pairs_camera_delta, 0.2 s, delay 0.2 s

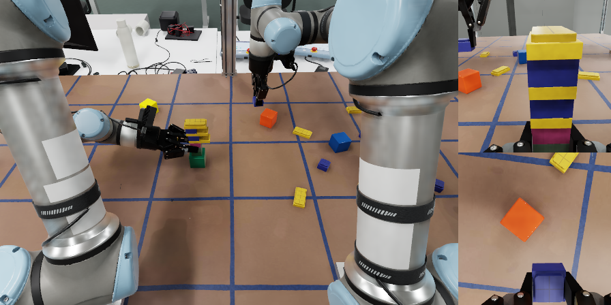R 98 -180 911, 0 70 72, 14 71 -69, 32. L -105 -23 838, 97 16 20, 2 73 -69, 32. Camera 668, -1 -69 -72

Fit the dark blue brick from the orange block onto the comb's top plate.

R: position x=-129 y=+26 z=-116 rotation rx=+0.4 ry=+4.2 rz=+3.8 grip=-31 | L: rotation rx=+0.0 ry=+0.0 rz=-0.1 grip=-32
